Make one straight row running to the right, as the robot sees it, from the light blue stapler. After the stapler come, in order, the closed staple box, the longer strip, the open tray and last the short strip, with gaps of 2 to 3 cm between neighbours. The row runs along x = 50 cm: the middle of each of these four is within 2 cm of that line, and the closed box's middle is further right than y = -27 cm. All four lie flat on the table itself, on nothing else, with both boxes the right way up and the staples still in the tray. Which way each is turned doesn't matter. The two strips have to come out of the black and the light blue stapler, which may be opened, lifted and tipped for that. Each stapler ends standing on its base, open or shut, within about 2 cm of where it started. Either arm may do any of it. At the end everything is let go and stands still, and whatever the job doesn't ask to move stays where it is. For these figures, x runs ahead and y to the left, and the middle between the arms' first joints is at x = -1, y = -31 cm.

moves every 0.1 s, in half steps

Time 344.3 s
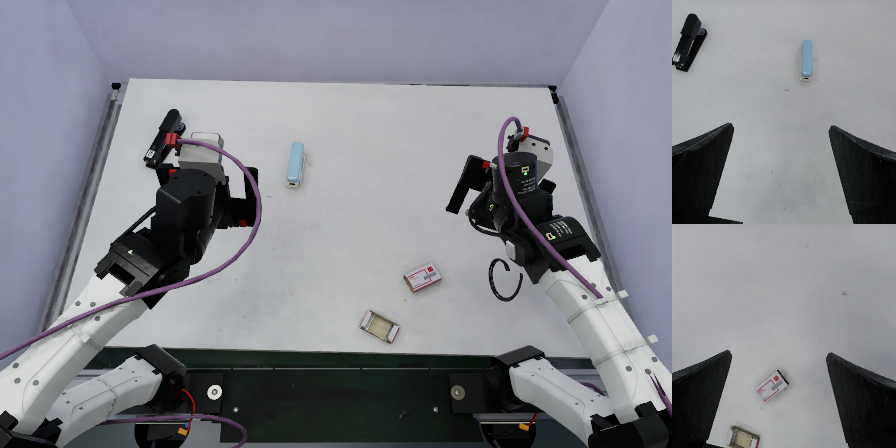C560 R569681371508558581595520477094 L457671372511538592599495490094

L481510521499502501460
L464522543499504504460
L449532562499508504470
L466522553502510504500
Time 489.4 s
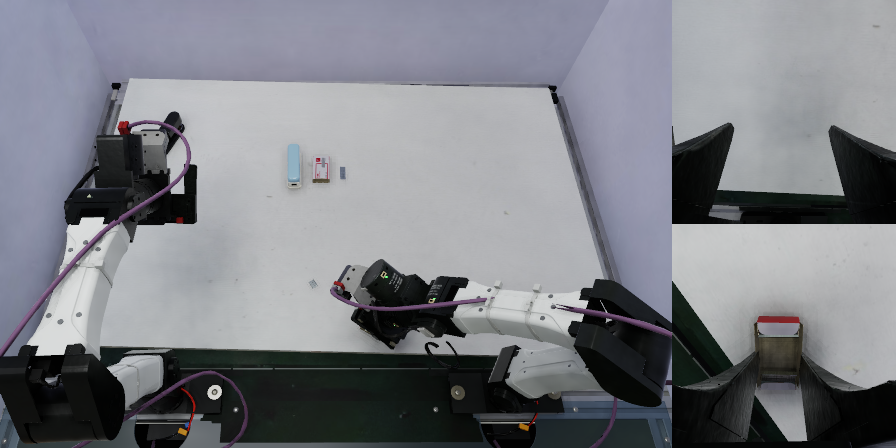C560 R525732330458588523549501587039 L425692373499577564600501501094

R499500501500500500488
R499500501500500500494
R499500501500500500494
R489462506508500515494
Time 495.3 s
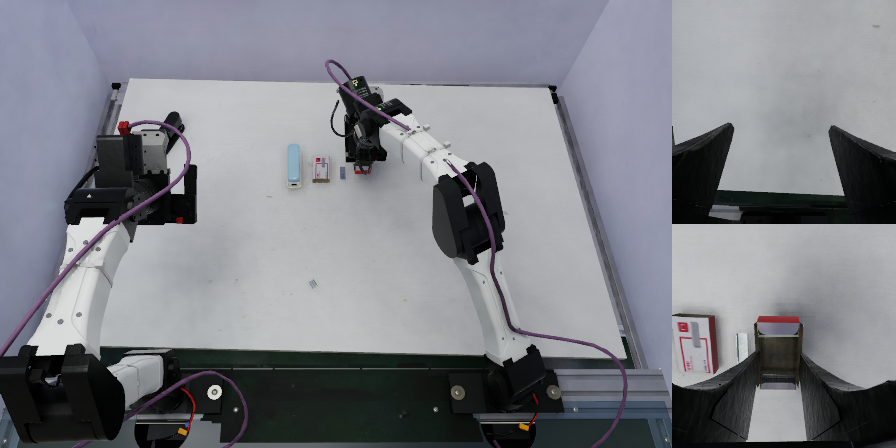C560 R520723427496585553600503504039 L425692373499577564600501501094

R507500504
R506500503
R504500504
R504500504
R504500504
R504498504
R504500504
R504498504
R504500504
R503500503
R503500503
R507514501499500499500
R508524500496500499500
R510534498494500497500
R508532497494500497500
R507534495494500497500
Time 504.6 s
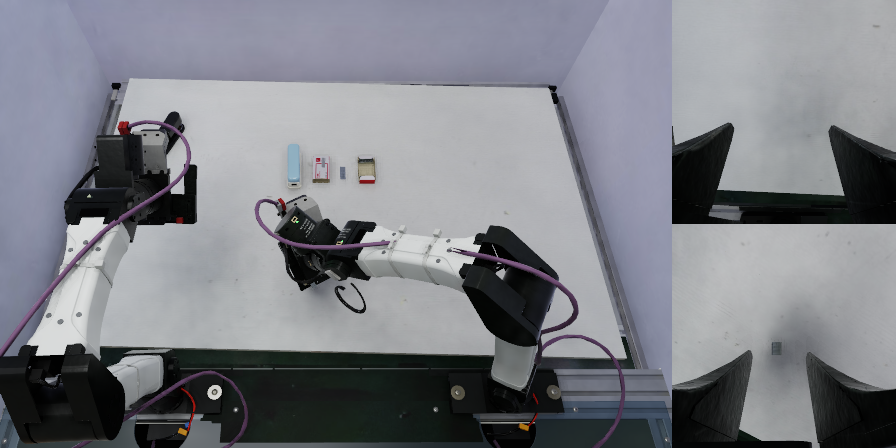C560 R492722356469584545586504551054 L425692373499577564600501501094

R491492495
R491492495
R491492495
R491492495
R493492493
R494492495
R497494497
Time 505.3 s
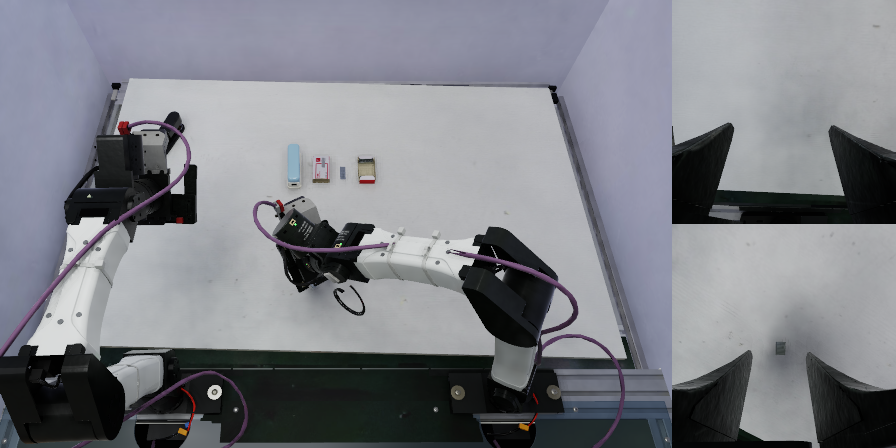C560 R491722356469583546586504551054 L425692373499577564600501501094

R500494500
R500494500
R500492500
R499492501
R499492501
R497492500
R497492500
R499492501
R499492501
R497492500
R497492500
R497492500
R497492500
R497492500
R497492500
R497510497497500497500
R496524496495500493500
R496536496494500492500
R496538496494502492500
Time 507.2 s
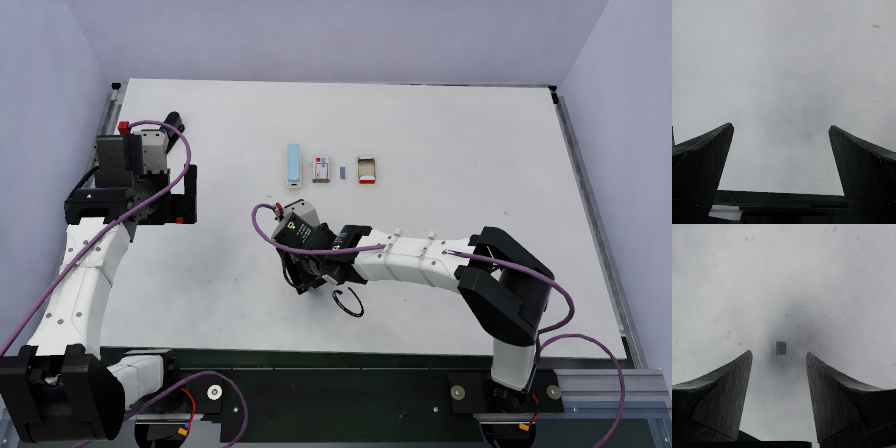C560 R491724355471585545586503551054 L425692373499577564600501501094

R496536499494502492500
R496526502495502493500
R496522502497500494500
R496520502497500494500
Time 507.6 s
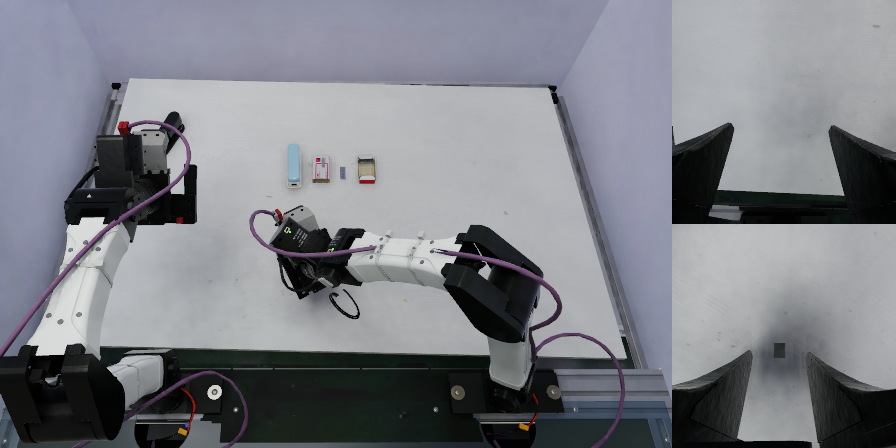C560 R492729354474586543586501550054 L425692373499577564600501501094

R496518502497500494500
R496520502497500494500
R496518502
R494512503
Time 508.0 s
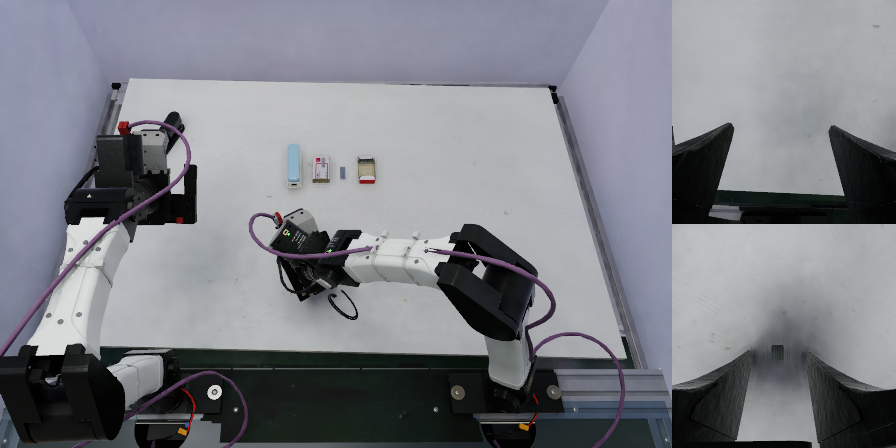C560 R493731354476588542587500550054 L425692373499577564600501501094

R493506505
R493504505
R493504505
R492504503
R493504505
R493504505
R493504505
R492504503
R493504505
R493504505
R492504503
R493504505
R493504505
R493504505
R493504505
R493504505
R493502505
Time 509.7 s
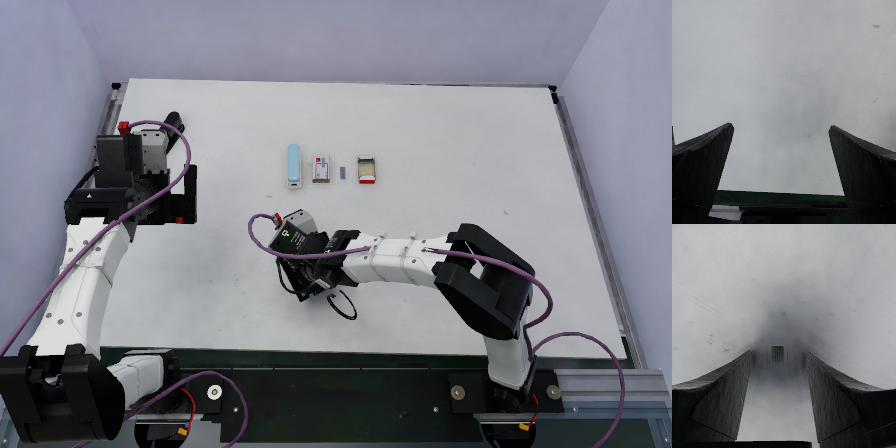C560 R492732354476588542587500550054 L425692373499577564600501501094

R493498505
R497500500
hold
hold
R500498500499500499494
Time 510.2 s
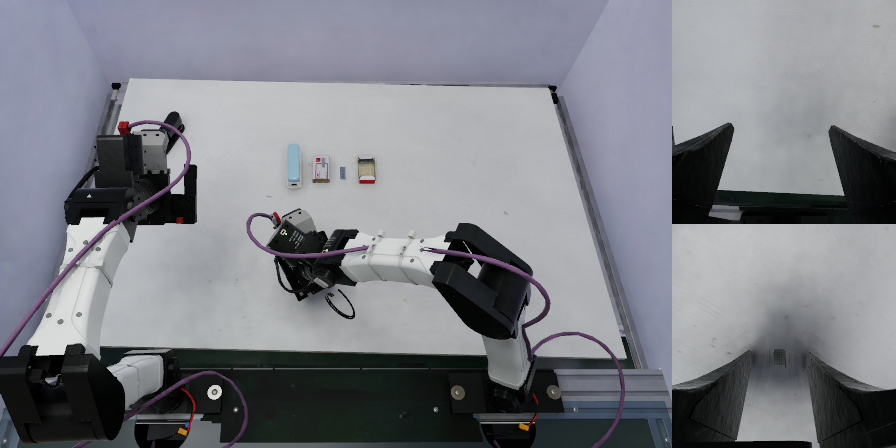C560 R492732354476588542587500550054 L425692373499577564600501501094

R500500500500500497494
R500500500500500497488
R504500498500500497488
R506500497500500497488
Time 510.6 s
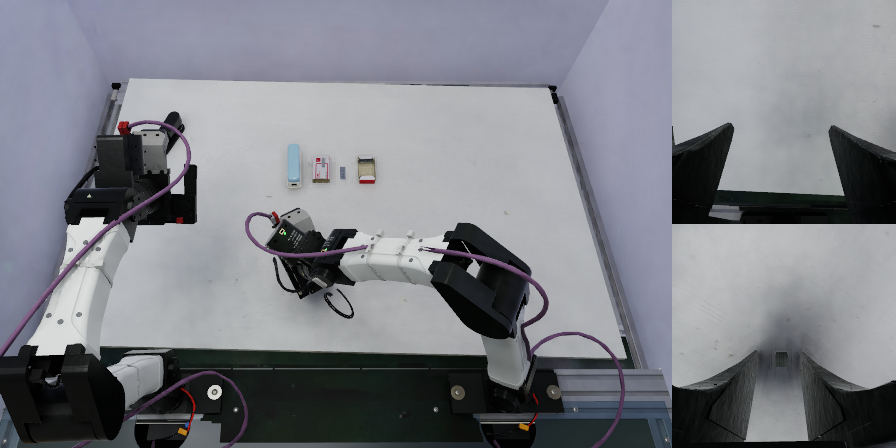C560 R491732355476587542587500550039 L425692373499577564600501501094

R506500497499500499488
R506500497499500499488
R506500497499500499488
R506500497499500499488
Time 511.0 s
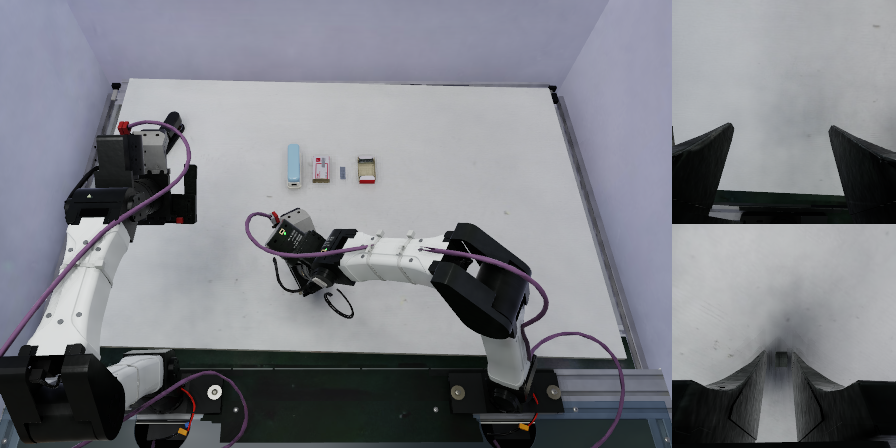C560 R491732355476587542587500550025 L425692373499577564600501501094

R506500497499500499488
R506500497499500499488
R506500497499500499490
R506500497499500499492
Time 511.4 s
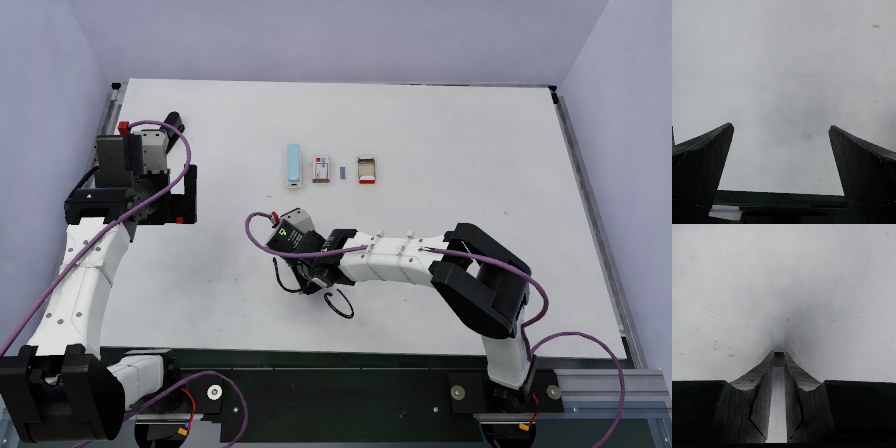C560 R491732355476587542587500550011 L425692373499577564600501501094

R506500497499500499494
R506500497499500499495
R506500497499500499495
R497464500505500507504
R492428503509500517500
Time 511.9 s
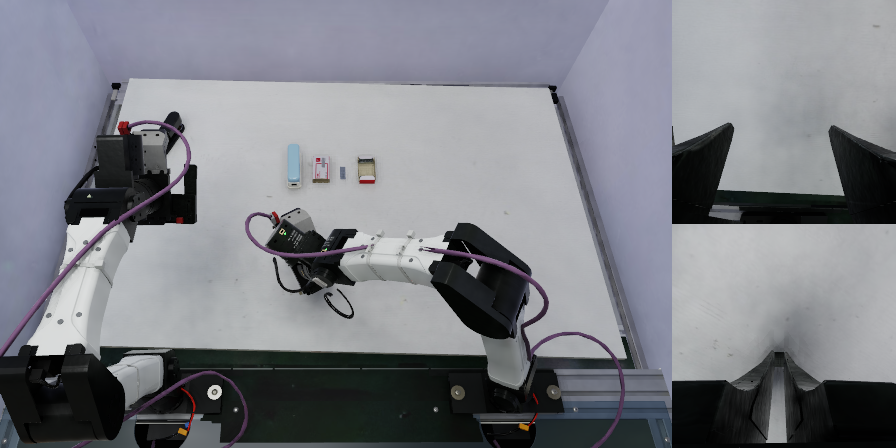C560 R491732355476588542587500550010 L425692373499577564600501501094

R504412528509504519500
R514404553512508522500
R532432572511512515500
R547464585505514507500
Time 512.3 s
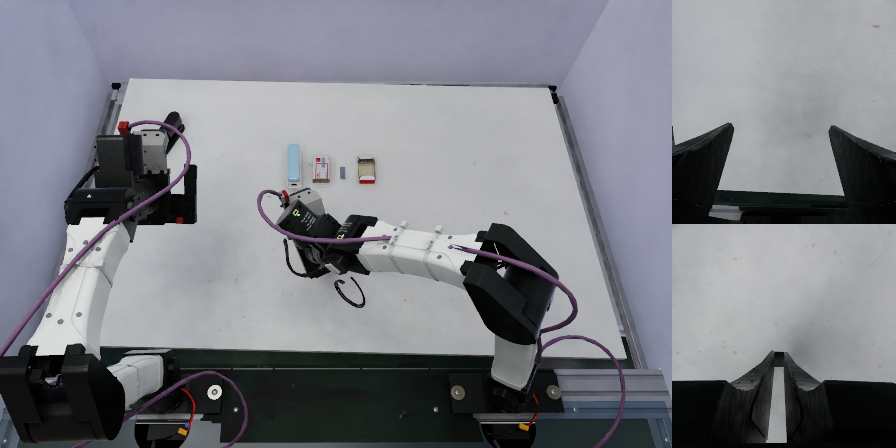C560 R494720361471583548589505545010 L425692373499577564600501501094

R548482584503512503500
R544484583501510501500
R538482583503508503500
R534480585503508506500
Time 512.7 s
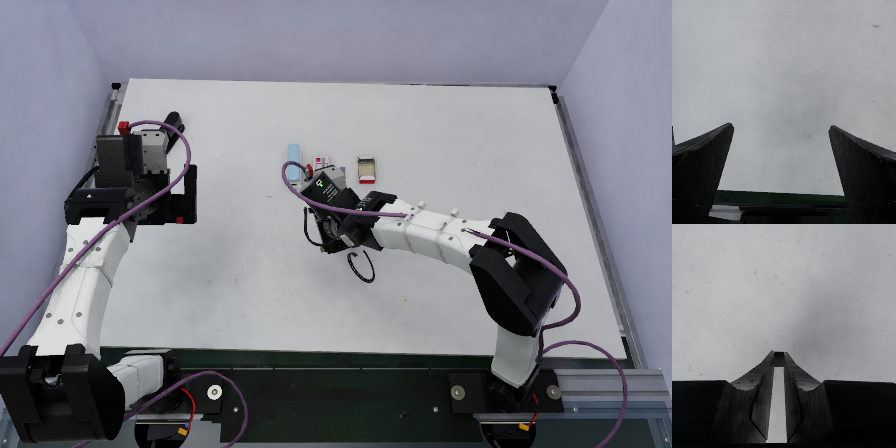C560 R503718373477583550593504536010 L425692373499577564600501501094

R534486587502508504500
R537494587501508501500
R537498587500508500500
R538498586500508500500
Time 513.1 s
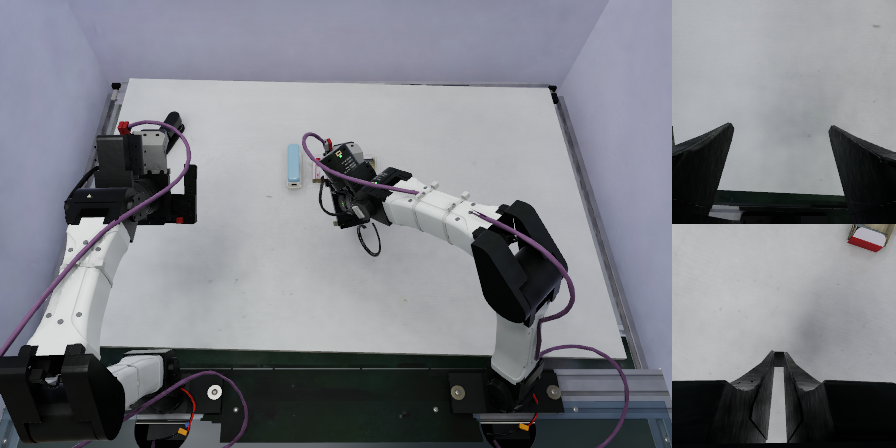C560 R509717384480583553595504529010 L425692373499577564600501501094

R540496584501508501500
R540494584501508501500
R541496586501508501500
R540496587501508501500
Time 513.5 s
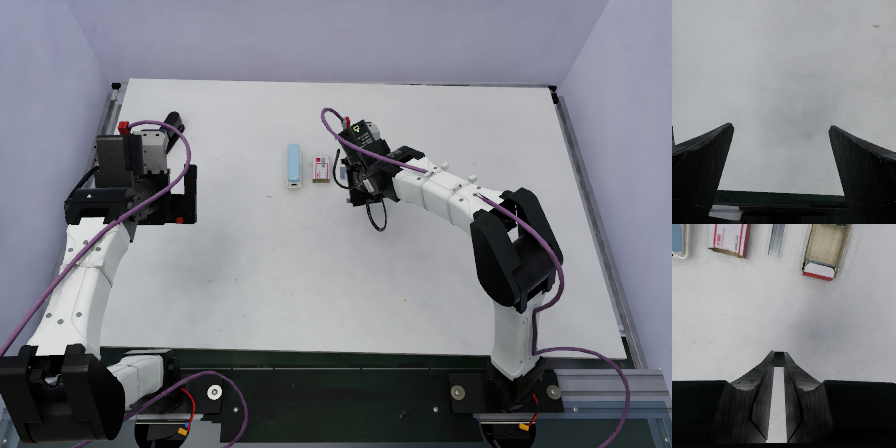C560 R518716398485583554598504521010 L425692373499577564600501501094

R540496587501510501500
R543498587500510500500
R543498587500510500500
R544498586500508500500
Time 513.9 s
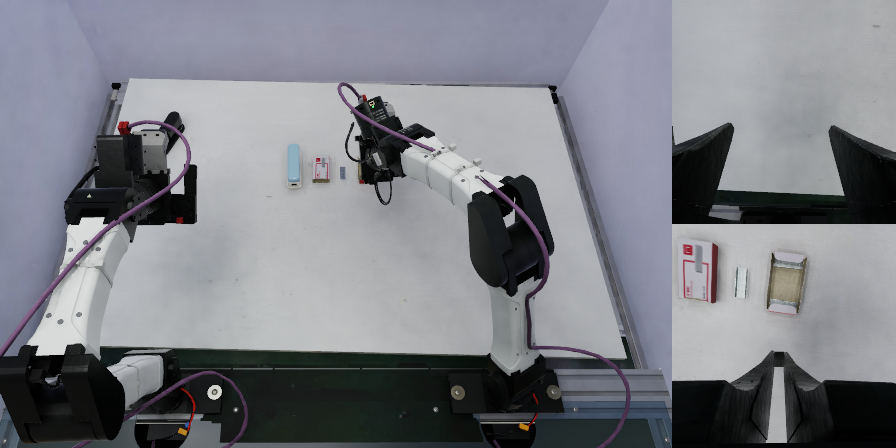C560 R525715410490582556599504512010 L425692373499577564600501501094

R548504584500510500500
R545506578500508500500
R539508570500506500500
R530508559500504500500
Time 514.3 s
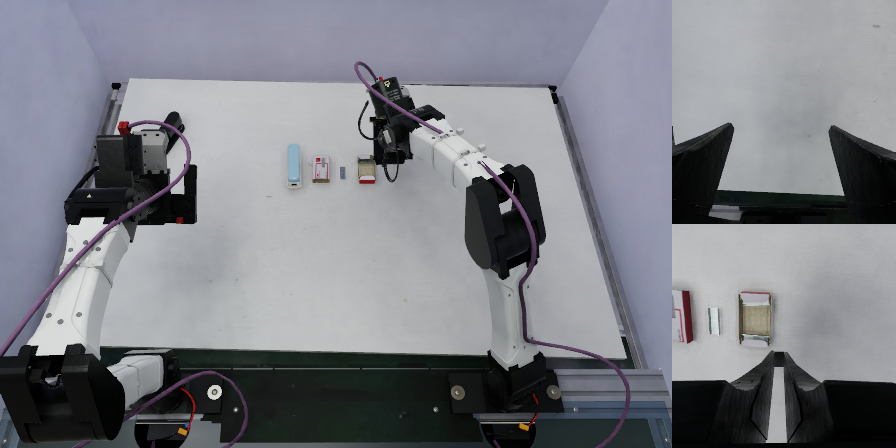C560 R532716421494583556600503505010 L425692373499577564600501501094

R518508540
R510516528499500501500
R507522522
R507526522497498500500
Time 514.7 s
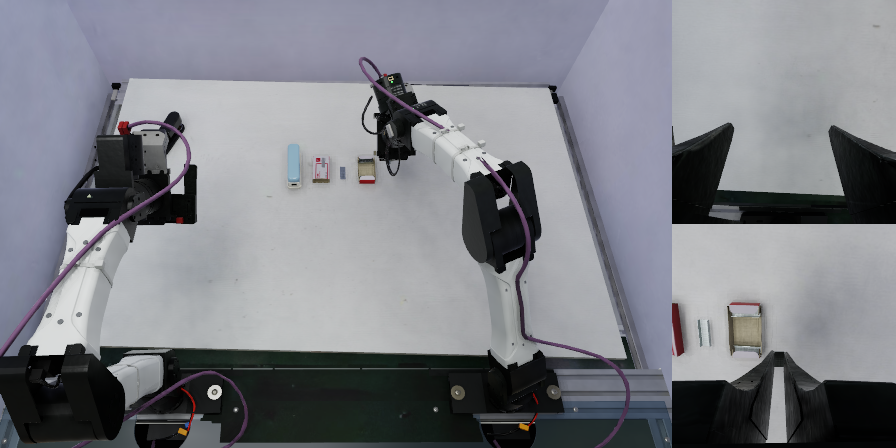C560 R534718424496583555600503503010 L425692373499577564600501501094

R507526525
R508522526499498501500
R507518525500498500500
R507516525
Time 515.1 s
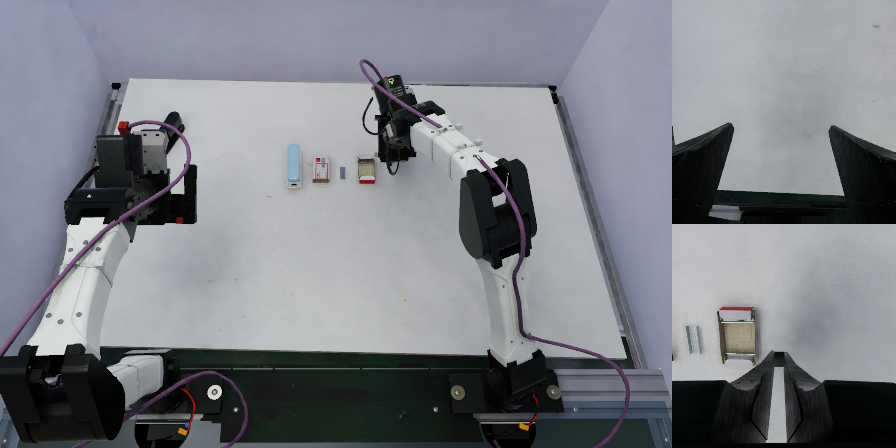C560 R535721425497585553600502502010 L425692373499577564600501501094

R507516525500498500500
R505514521
R505508521
R504506517
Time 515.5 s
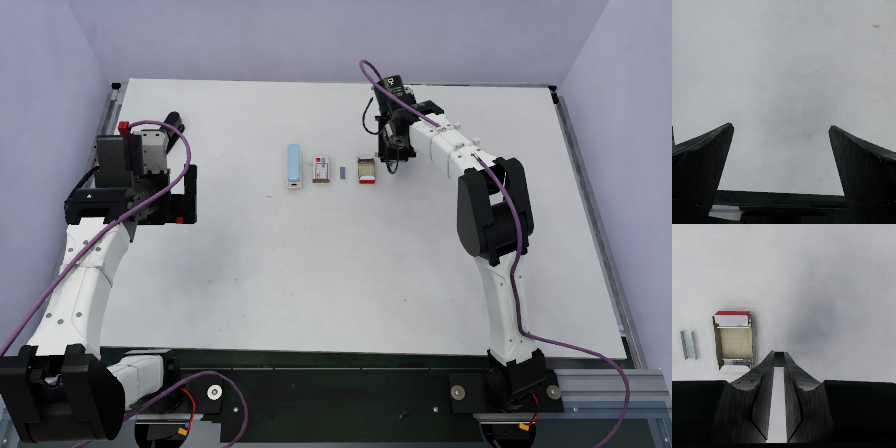C560 R536723426498585552600502502010 L425692373499577564600501501094

R502502515
R504502517
R504502517
R502502515
R502502515
R502502515
R502502515
R504502517
R501502517
R499502513
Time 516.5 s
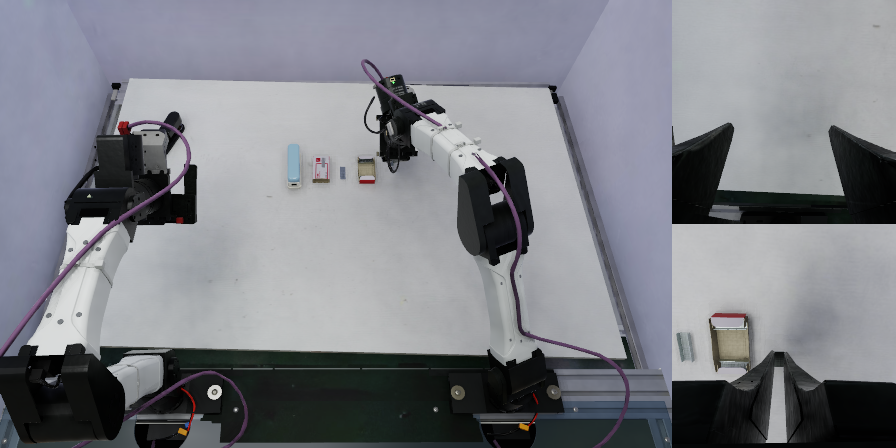C560 R537723427498585552600501502010 L425692373499577564600501501094

R496500510
R495498509
R495498509
R495498509
R495498509
R495498509
R498500509
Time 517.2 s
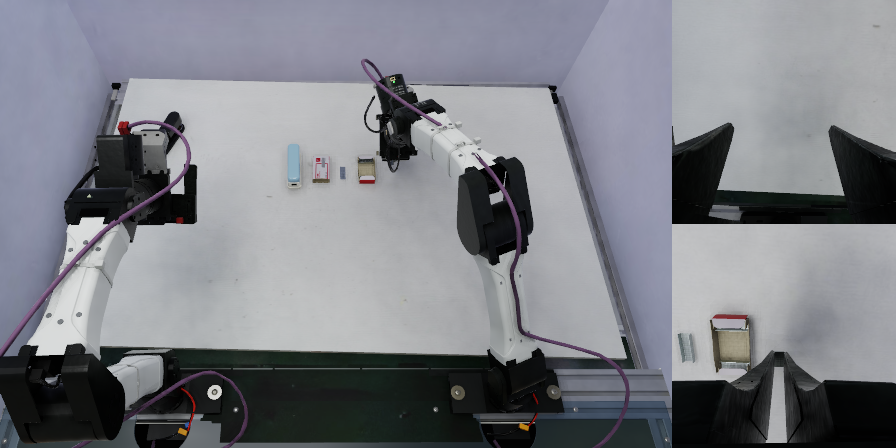C560 R536723427497585552600502503010 L425692373499577564600501501094

R499500507
R499500507
R499498507
R499498507
R500498506
R500500506
R499514501500502500500
R499524499497502500500
R497534497496502499500
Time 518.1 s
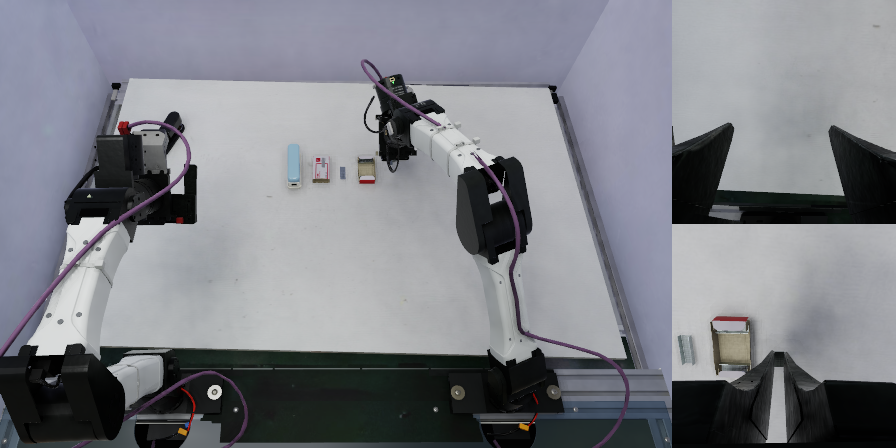C560 R536724428497585552600502503010 L425692373499577564600501501094

R498530496
R497528494496500499500
R497522494496500499500
R497522494
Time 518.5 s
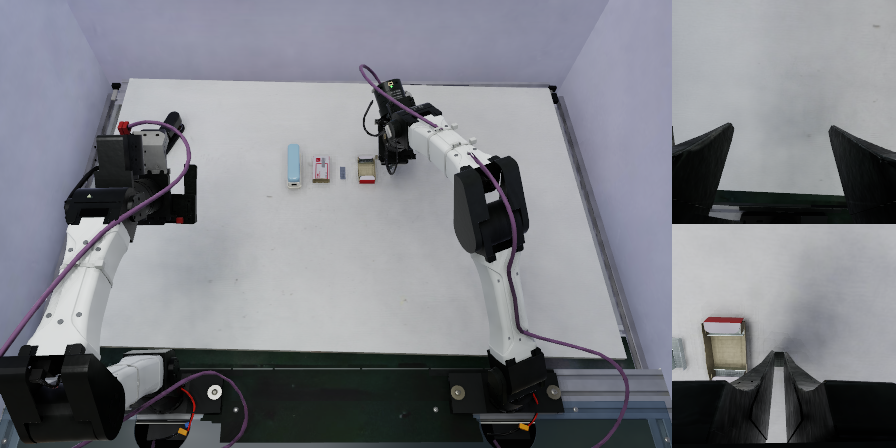C560 R536727427498586550600501503010 L425692373499577564600501501094

R495526493496500499500
R495526493496500499500
R494524492
R494518492
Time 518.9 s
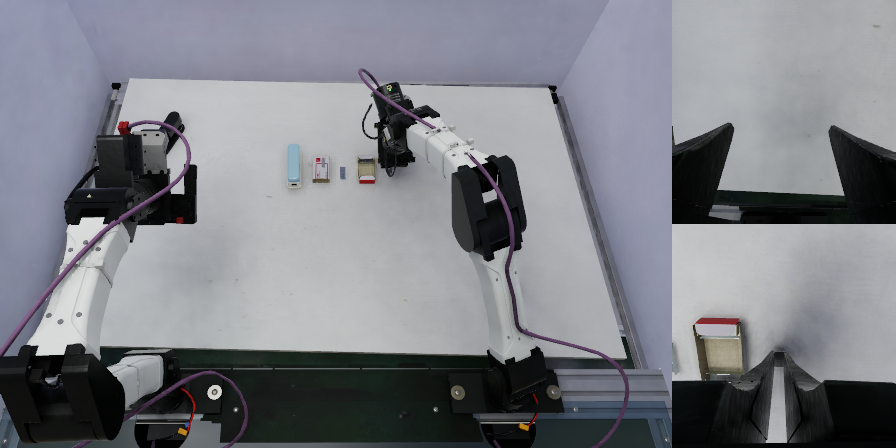C560 R537730427498587549600500503010 L425692373499577564600501501094

R493512493
R493510493
R494510492
R495510493
R494510492
R494510492
R494510492
R494510492
R494510492
R497510492
